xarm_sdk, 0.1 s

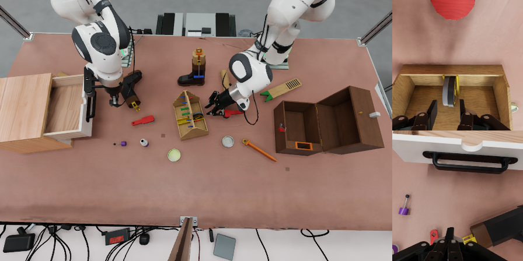R 440 -359 205, 3 -32 -95, -98 -19 4, 0. L 436 89 105, 11 -63 -77, 98 22 -4, 35. Camera 836 32 936, -32 -1 -95, -2 100 0
right.set_servo_cartesian([440.0, -358.6, 205.3, 177.8, -18.9, -78.2])
right.set_gripper_position(0)
left.set_servo_cartesian([436.2, 88.8, 105.3, -176.9, 39.8, 104.6])
left.set_gripper_position(338)

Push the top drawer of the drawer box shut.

right.set_servo_cartesian([440.7, -382.3, 190.4, 179.4, -28.0, -80.2])
left.set_gripper_position(334)
